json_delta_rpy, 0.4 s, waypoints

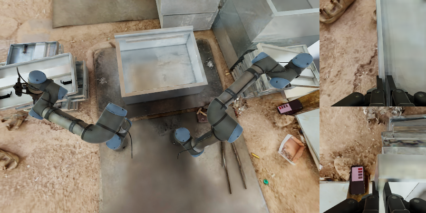R 251 -948 537, 1 -44 -90, 100 5 -1, 8. L 316 755 412, -11 60 -79, 99 15 -2, 7. Camera -109 -14 1374, 30 -9 -95, -11 -99 5

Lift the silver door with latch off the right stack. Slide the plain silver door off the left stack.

{"right": {"position": {"x": -10.1, "y": 91.6, "z": 10.0}, "rotation": {"roll": -0.4, "pitch": -0.3, "yaw": 1.5}, "grip": 0.00}, "left": {"position": {"x": -8.2, "y": -1.1, "z": -2.0}, "rotation": {"roll": 0.6, "pitch": -1.3, "yaw": 0.1}, "grip": 0.00}}
